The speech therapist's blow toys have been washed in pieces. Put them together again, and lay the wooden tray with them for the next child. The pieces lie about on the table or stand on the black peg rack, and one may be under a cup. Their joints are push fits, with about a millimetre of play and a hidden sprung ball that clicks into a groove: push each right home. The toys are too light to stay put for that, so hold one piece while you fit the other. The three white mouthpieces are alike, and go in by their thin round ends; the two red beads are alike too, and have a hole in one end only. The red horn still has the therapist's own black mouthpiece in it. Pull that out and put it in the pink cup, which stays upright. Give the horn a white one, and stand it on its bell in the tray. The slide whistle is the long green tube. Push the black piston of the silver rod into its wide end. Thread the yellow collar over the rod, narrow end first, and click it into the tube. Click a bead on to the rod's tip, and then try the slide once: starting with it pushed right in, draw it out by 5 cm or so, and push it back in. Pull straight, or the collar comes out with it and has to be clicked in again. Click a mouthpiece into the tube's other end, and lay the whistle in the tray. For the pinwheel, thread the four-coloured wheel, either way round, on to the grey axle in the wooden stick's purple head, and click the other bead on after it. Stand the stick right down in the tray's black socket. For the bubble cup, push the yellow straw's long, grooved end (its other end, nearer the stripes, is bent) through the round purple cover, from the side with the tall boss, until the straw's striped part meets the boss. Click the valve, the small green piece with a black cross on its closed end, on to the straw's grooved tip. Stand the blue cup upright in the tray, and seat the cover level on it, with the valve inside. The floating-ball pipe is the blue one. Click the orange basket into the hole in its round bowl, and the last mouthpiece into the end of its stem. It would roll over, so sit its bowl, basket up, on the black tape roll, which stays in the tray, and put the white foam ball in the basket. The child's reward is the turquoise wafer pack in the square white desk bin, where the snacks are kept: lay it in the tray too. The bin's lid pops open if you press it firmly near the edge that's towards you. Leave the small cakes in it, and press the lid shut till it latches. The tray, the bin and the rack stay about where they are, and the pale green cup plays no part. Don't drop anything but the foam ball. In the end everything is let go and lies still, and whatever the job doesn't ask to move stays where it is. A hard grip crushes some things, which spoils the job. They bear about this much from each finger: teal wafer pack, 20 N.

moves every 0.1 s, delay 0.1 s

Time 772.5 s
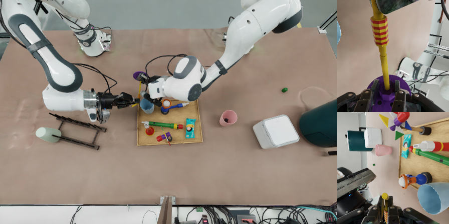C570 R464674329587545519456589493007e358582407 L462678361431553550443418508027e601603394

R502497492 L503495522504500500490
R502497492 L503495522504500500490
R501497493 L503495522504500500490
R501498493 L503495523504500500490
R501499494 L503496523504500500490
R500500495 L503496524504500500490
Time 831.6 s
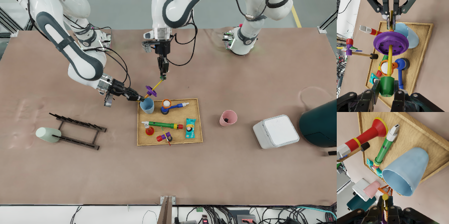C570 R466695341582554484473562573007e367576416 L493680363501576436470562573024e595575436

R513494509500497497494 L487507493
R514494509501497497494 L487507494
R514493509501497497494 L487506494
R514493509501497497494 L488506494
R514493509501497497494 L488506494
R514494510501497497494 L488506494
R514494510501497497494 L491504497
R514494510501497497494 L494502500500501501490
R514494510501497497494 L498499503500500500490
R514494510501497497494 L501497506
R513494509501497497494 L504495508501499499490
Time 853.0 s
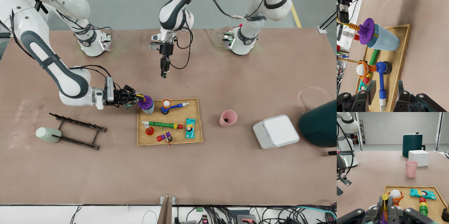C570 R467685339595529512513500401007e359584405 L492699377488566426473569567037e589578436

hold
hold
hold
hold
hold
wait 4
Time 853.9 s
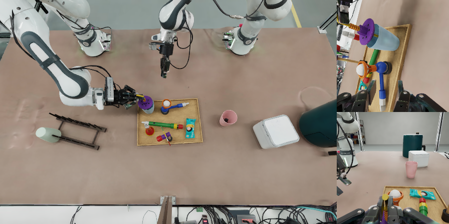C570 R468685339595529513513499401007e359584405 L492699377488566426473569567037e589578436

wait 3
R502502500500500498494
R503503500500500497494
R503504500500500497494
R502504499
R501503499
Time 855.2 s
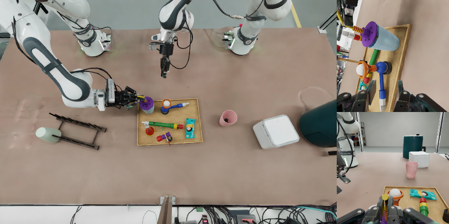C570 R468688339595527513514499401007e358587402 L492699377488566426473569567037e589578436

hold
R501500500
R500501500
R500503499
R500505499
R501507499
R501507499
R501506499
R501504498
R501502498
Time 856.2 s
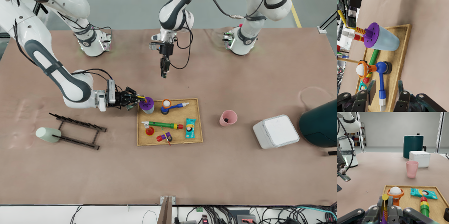C570 R468690339596526513514499401007e358588401 L492699377488566426473569567037e589578436

R501501498
hold
hold
hold
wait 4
R500500500500500500516 L501484500
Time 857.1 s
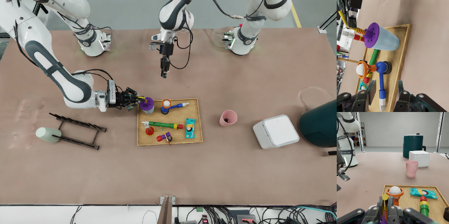C570 R468690339596526513514499401007e358588401 L492699377488566426474569567037e590577436

R500499500500500500516 L501469500
R495497499500500500516 L501470500
R489495499500500500506 L503476502
R480492498 L505488503
R472488498 L506499505502498498500
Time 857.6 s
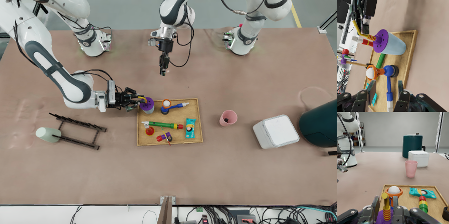C570 R468690338596527512513498401023e357588401 L491691375486564425473571565037e592575438

R466484500 L505504505503498498500
R463482502 L504504505503498498500
R469485506 L503503504503498498500
R478483511500497502500 L503503504503498499500
R486482515501496503500 L503503504503498499500
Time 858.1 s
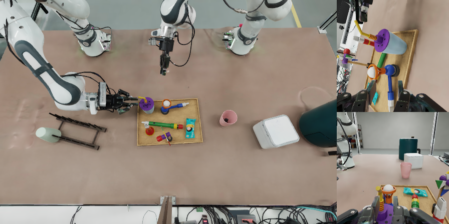C570 R459687333597524510511497401023e354587402 L492691376486564424474571565037e593575439

R491481518501496503500 L503503504503498499500
R491482518502496503500 L503502504503498499500
R491484518502497504500 L502502504503498499500
R491485518503497504500 L502501503
R491486518503497503500 L501501503
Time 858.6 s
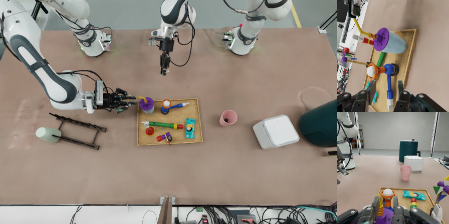C570 R459682333597524510512496401023e355585405 L492691376486565425473571566037e593575439

R491486517503498503500 L501501503
R491488517503498503500 L501501503
R491491516503498503500 L501501503
R491493516503498503500 L501501503
R491495516503498502500 L500500502
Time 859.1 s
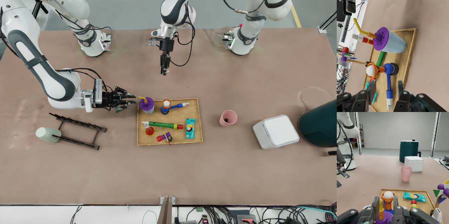C570 R459679333596525511512496401023e356583407 L492691376487565425473570566037e593575439

R491495516503498502500
R491495516503498502500
R491495516503498502500
R491495516503498502500 L499498499
R491495516503498502500 L499498499
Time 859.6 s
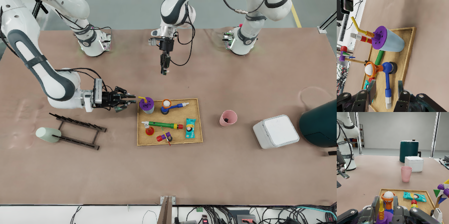C570 R459679333596524511512496401023e356583407 L492692377488566426473570567037e593575439

R492496514502498503500 L499498499
R493497510501499503500
R497498506
R499500503
hold
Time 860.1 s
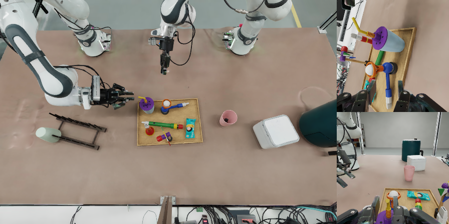C570 R456678337596526512513498401023e356580410 L492691377488566426473570567037e593575439

hold
hold
hold
hold
hold
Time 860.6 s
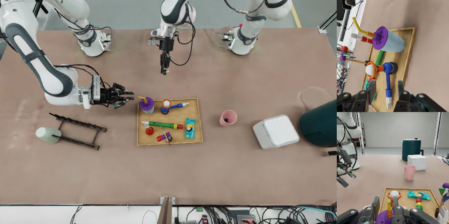C570 R456678337596526512513498401023e356580411 L492691377488566426473570567037e594575439

hold
hold
hold
hold
hold
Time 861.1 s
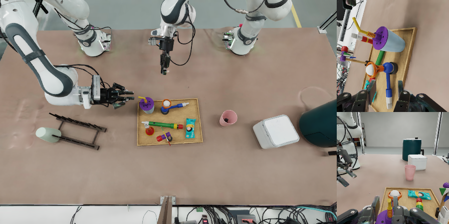C570 R456678337596527513514498401023e356580411 L492691377488566426473570567037e594575439

hold
hold
hold
hold
hold
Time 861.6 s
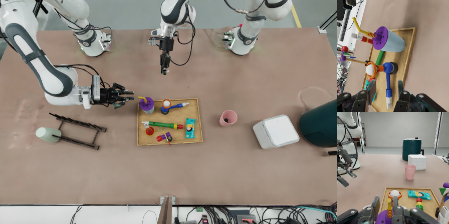C570 R456678337596527513514498401023e356580411 L492691377488566426473570567037e594575439

done
